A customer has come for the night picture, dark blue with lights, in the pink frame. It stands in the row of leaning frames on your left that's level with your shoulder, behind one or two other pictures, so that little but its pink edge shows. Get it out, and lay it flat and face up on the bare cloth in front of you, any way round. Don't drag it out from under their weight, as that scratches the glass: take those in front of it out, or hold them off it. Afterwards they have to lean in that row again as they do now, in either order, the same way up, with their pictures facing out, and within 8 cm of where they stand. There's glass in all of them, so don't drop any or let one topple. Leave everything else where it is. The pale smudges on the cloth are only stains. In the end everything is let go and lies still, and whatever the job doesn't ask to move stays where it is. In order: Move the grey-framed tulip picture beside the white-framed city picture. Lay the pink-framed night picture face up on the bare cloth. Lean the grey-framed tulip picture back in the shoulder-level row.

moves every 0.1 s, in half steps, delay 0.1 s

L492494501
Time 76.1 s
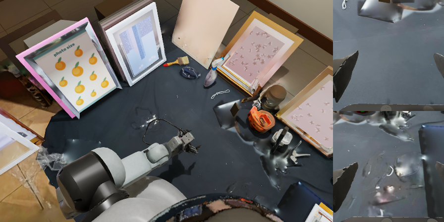C565 R590746234553558562576499435092e500669119 L543775336567558546554503416093e422696254

L486486501502500501500
L468472504505498504500
L456460505505498504500e447470513
L437444507505498507494e429456516
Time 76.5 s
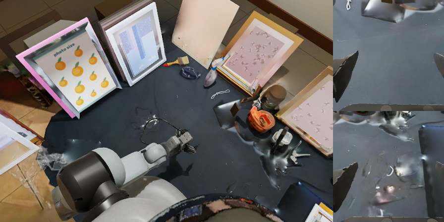C565 R590746234553558562576499435092e500669119 L538771336566559547555505416093e418693253

L428432507508498509494
L423424511508498506493
L419420515508498506495
L415422520509498508494
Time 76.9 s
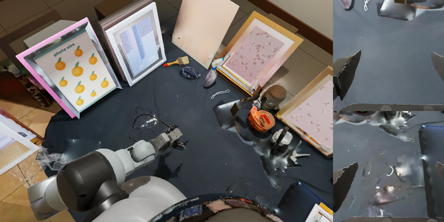C565 R590746234553558562576499435092e500669119 L522758338561560551556512418086e404683253

L417422521509496508500
L414424524508496509495
L416424525506498508500
L416426528508498506495
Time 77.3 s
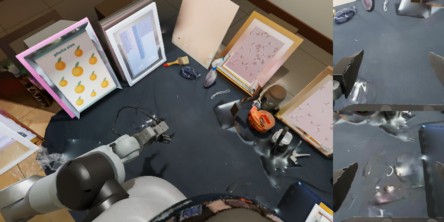C565 R590746234553558562576499435092e500669119 L504744343556561555557520420081e392669250

L413428531509498508500
L415430533509498508495
L415430535506498508500
L414432537506498508495
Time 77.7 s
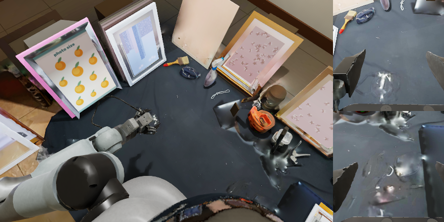C565 R590746234553558562576499435092e500669119 L487730349552561559557527422076e384655246

L413432541509498508500
L413436541509496508495
L411438543508496509500
L412440546506496508495
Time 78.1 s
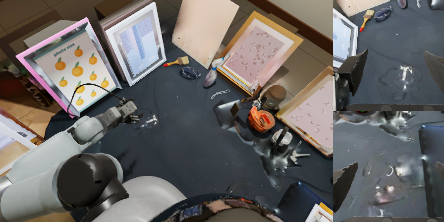C565 R590746234553558562576499435092e500669119 L469717357548561563557534425071e381642241

L410440550508496509500
L406444552508496509494
L408446553508496509500
L405448556508496509495
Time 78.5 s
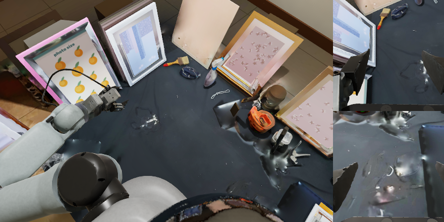C565 R590746234553558562576499435092e500669119 L452705367543560567556540428066e379635238

L407448557506496508500
L407450560508496509495
L407452563508496509500
L407456563506496508494
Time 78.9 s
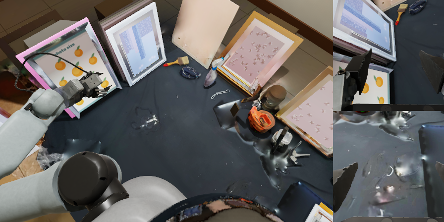C565 R590746234553558562576499435092e500669119 L432693379538559571555548431060e378630241

L406454567508496509500
L408458569508494509494
L409460570508494509500
L409466573508496509494
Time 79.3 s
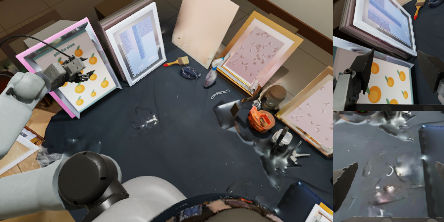C565 R590746234553558562576499435092e500669119 L416686391533558575554554435055e377629247

L410468576508496509500
L411472580508494509494
L413474581508494509500
L419480580508496509494
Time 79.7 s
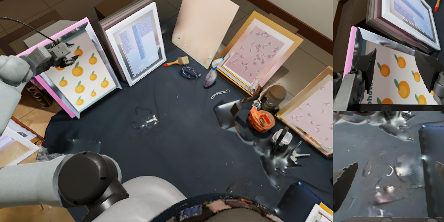C565 R590746234553558562576499435092e500669119 L400679407528555579551561439048e375628257

L420484582508494509500
L433490569506494508500
L446492557506496505500
L462496539
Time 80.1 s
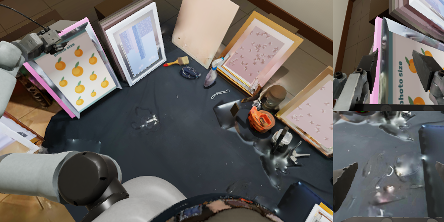C565 R590746234553558562576499435092e500669119 L387676422522553582549567444044e375628269

L474500525502498501500
L487500512
L496500505
hold
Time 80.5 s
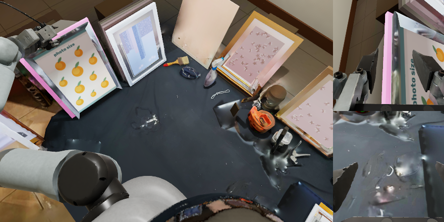C565 R590746234553558562576499435092e500669119 L382676426521552583549568445044e376628274

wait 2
L495510503
L489520507
L478536513
L470546519
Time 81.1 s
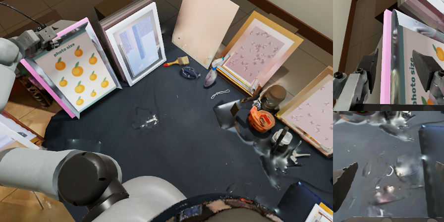C565 R590746234553558562576499435092e500669119 L381680428522552583548568445044e376630276

L465552520
L463552519
L466550518
L467550517
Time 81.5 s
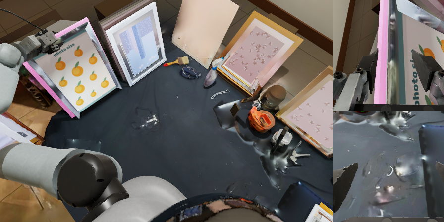C565 R590746234553558562576499435092e500669119 L376689431522552583548568445044e378632282

L479544509
L486540501
L498530496
L504522495
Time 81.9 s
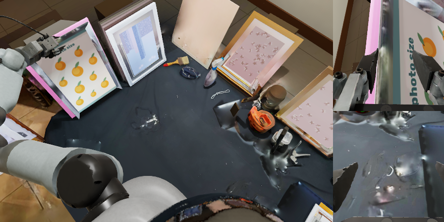C565 R590746234553558562576499435092e500669119 L373697433521552583549568445044e379635285

L512512486
L521508476
L535504459
L546500449
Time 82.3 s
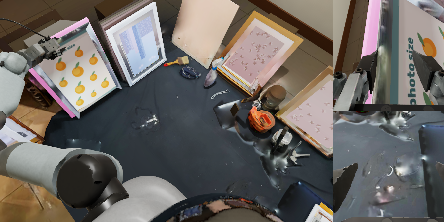C565 R590746234553558562576499435092e500669119 L375697431521550584550569447044e378636281

L556500437
L561502431
L568504426
L569506425
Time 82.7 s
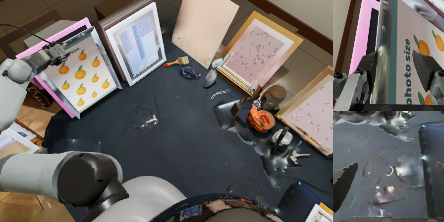C565 R590746234553558562576499435092e500669119 L384694420520550584550569447044e376635269

L569510425
L568514426
L561516434
L555516442
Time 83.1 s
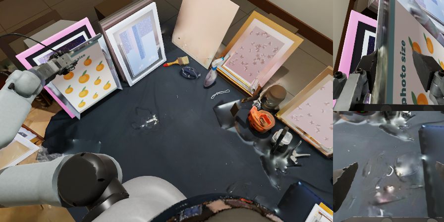C565 R590746234553558562576499435092e500669119 L396693407520550584549569447044e376634256

L544512451
L535506459
L521494476
L509482489
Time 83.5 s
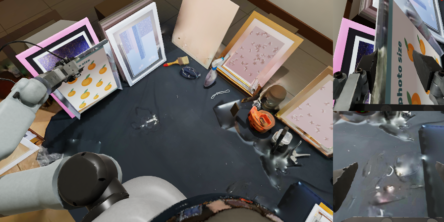C565 R590746234553558562576499435092e500669119 L403693399521551583549568446044e377633249

L495478506494500498500
L487482512492500494500
L482492519485498487507
L481500516477498481507
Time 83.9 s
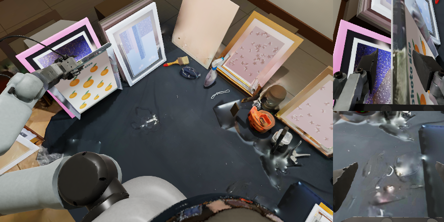C565 R590746234553558562576499435092e500669119 L404691399524555580551563441045e376631251

L484506515474498478506
L483510514474498478500
L487514512473498477500
L487516512473496477500
